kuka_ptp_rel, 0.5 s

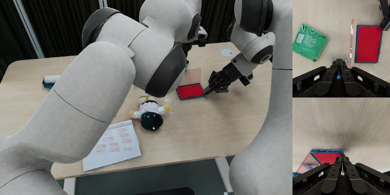R joints 0 38 -19 -113 56 110 -19, 518 -276 34, -11 69 -71, -99 -14 1, 2. L joints -49 54 23 -71 -21 121 13, 629 -162 90, 0 2 -100, -99 -13 -1, 1. Camera -138 40 740, 67 -4 -74, -7 -100 -1

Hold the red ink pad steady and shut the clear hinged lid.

R: PTP_REL {A1 -0.54, A2 0.09, A3 0.59, A4 0.09, A5 -0.22, A6 0.28, A7 0.05}
R: GRIP(0.3)
L: PTP_REL {A1 -0.09, A2 0.03, A3 0.11, A4 0.06, A5 -0.12, A6 -0.08, A7 0.02}
L: GRIP(0.3)
